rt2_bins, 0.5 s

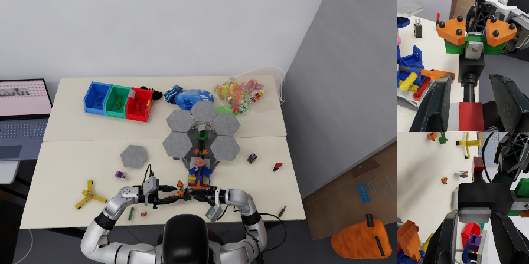R 217 -18 168, 14 93 -33, 14 32 94, 29. L 216 50 186, 10 -97 -23, -96 -15 25, 36. Camera -16 -21 1102, 47 -2 -88, -1 -100 1

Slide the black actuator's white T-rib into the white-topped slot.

0 128 128 128 128 128 128 255 128 128 128 128 128 128 142
